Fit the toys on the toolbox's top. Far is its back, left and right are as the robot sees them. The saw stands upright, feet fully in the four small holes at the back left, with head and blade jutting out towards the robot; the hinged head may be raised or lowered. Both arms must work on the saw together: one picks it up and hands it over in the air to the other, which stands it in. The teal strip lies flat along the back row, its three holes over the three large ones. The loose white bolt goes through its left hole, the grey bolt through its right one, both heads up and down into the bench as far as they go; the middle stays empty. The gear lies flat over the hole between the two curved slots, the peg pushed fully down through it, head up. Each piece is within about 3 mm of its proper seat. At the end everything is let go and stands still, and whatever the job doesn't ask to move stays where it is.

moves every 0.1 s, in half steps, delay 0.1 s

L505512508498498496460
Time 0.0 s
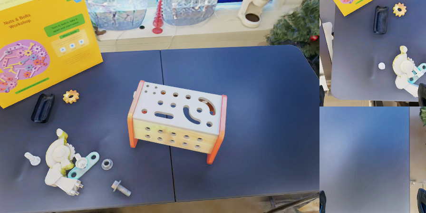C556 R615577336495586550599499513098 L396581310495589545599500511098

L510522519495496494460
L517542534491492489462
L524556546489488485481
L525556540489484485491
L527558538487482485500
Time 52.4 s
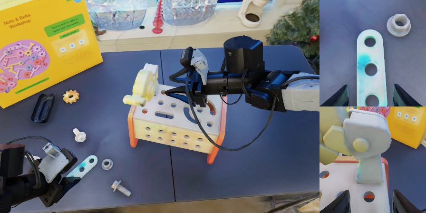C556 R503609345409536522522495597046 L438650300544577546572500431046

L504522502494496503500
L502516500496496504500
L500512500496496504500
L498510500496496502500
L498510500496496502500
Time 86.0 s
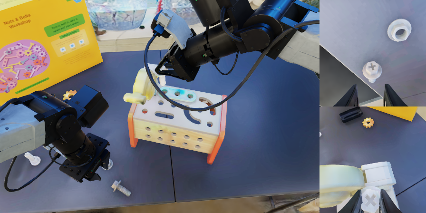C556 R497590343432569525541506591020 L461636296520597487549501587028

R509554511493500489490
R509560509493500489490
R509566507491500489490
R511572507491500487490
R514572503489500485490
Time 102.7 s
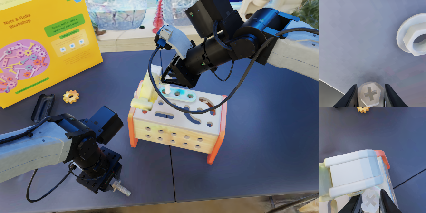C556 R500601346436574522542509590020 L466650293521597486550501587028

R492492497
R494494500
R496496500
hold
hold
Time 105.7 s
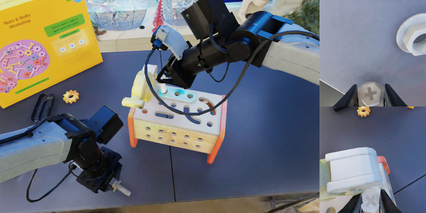C556 R497602347435572523541507591020 L466650293521597486550501587028

R504512498
R504512496
R504512496
R506508495502500502490
R509506493507500507490
R511500489511500513490
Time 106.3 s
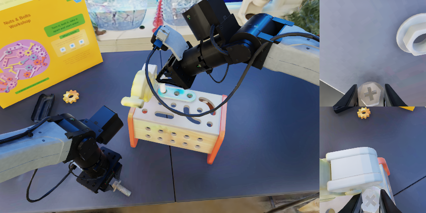C556 R497602347433570525541507591020 L466650293521597486550501587028

R513496485513500515490
R515488483509500509490
R517480485
R515472489
R515466491
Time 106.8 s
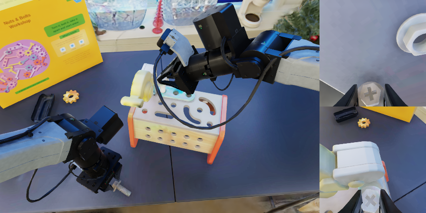C556 R498602346428563529540504591020 L466650293521597486550501587028

R513466493
R510466495
R508466497
R508464497504502504490
R508464497504502504490
R508466497
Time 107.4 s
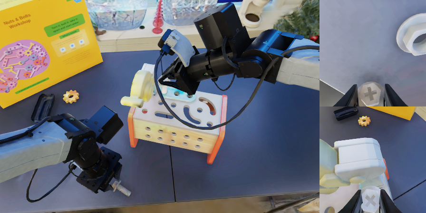C556 R499602345429564528540504591020 L466650293521597486550501587028

R506466497504502504490
R504468500506500504490
R502472500506500504490
R500480502
R498488502
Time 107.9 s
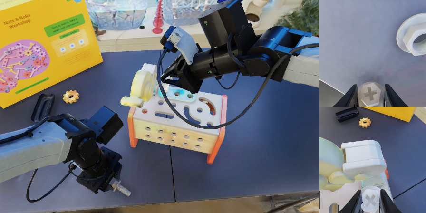C556 R500599345428563529540504591020 L466650293521597486550501587028

R498494502
R498494502
R498496502
R498496502
R498496502
R498496502
R498496502
R498496502
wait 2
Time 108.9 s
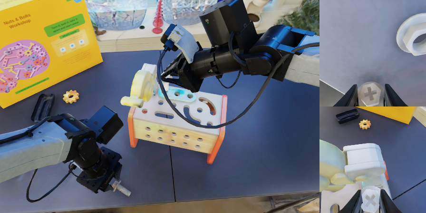C556 R500598345428563529540503592020 L466650293521597486550501587028

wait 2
R512502497498502500490
R525500494
R525500490
R527506484
R527518486494502498490
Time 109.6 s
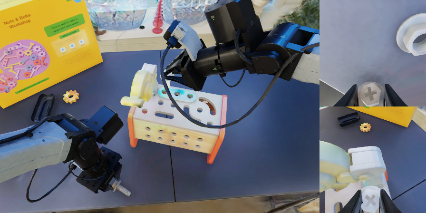C556 R501594344427561530540503592020 L466650293521597486550501587028

R527528488492502495490
R527528488490502495490
R527526488492500495490
R525524486492500495490
R523526486492500495490
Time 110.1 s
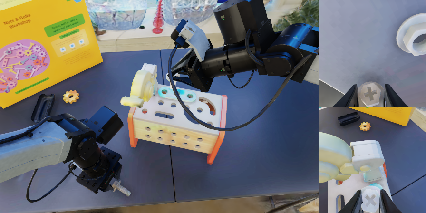C556 R504593342427561531541503591020 L466650293521597486550501587028

R519528488490500495490
R515530489490500495490
R513532491490500495490
R513532489491500493490
R513532491490500495490
R513532491490500495490
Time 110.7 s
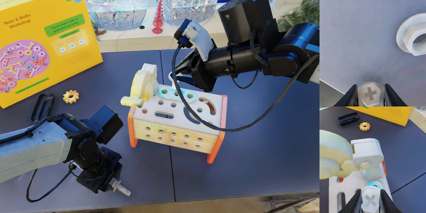C556 R506593342427561531541503591020 L466650293521597486550501587028

R511526493492500495490
R504514494
R500506494
R500504496
hold
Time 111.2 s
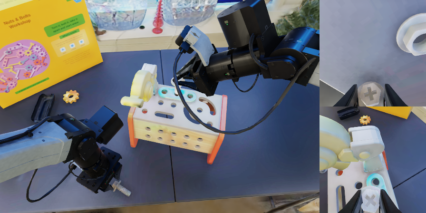C556 R507596341428563529541504591020 L466650293521597486550501587028

hold
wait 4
R490500501498498498490
R482502504496498496490
R467498515495498492490
R454496528495498492490
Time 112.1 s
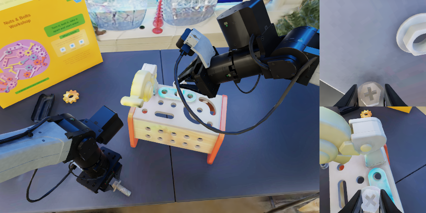C556 R508597340430566527541506591020 L466650293521597486550501587028

R453510534495500492490
R464518525497500494490
R466516519499500494490
R468512517499500494490
R464512517498500496490
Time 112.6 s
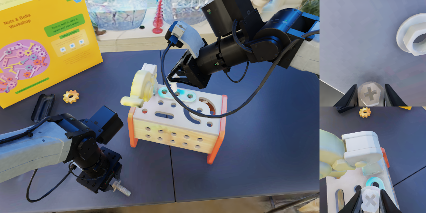C556 R504596344433571524542508591020 L466650293521597486550501587028

R465518515499498494490
R469520511499498494490
R471522508
R472524504
R474522502
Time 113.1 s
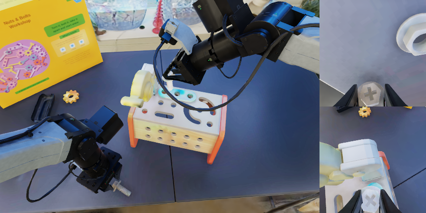C556 R501597345435572523542509591020 L466650293521597486550501587028

R476522504
R479522508
R479522510
R479522510
R483516509
